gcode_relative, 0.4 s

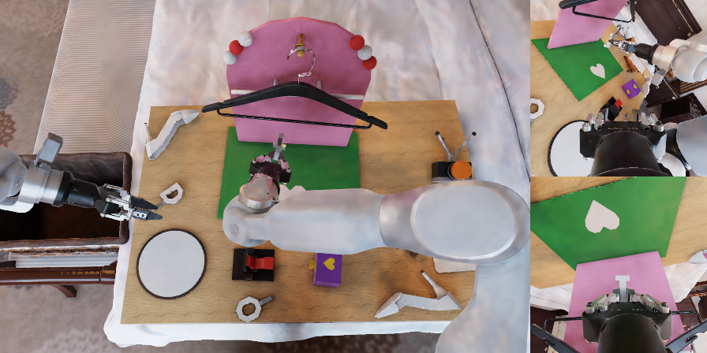R 591 75 267, 78 -7 -62, 13 99 6, 13. L 386 312 330, 6 -79 -61, -57 -53 63, 51. Camera 167 26 1077, 40 8 -91, 14 -99 -2

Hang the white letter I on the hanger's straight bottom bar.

T1 G91 G1 X10.5 Y20.1 Z0.0 A-1.6 B-4.7 C4.5 S0.0
T2 G91 G1 X0.0 Y0.0 Z0.0 A0.0 B0.0 C0.0 S51.4
